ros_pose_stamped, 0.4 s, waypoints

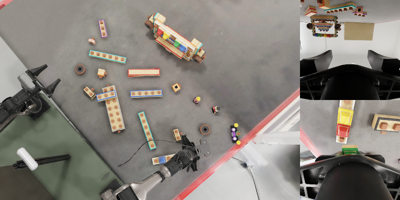R 430 -390 96, 31 -10 -95, 35 94 1, 30. L 182 304 171, 99 2 -13, -2 100 -4, 86. Camera 304 -226 1498, 10 10 -99, 74 -68 0
right_pose: {position: {x: 0.4304, y: -0.3903, z: 0.0958}, orientation: {x: 0.177, y: 0.970, z: -0.022, w: 0.162}}
right_gripper: {position: 0.0302}
left_pose: {position: {x: 0.1822, y: 0.3037, z: 0.1709}, orientation: {x: -0.021, y: 0.753, z: -0.005, w: 0.658}}
left_gripper: {position: 0.0858}

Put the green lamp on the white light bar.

right_pose: {position: {x: 0.3467, y: -0.3583, z: 0.0786}, orientation: {x: 0.255, y: 0.951, z: -0.044, w: 0.168}}
right_gripper: {position: 0.0173}
left_pose: {position: {x: 0.1822, y: 0.3036, z: 0.1710}, orientation: {x: -0.021, y: 0.753, z: -0.006, w: 0.658}}
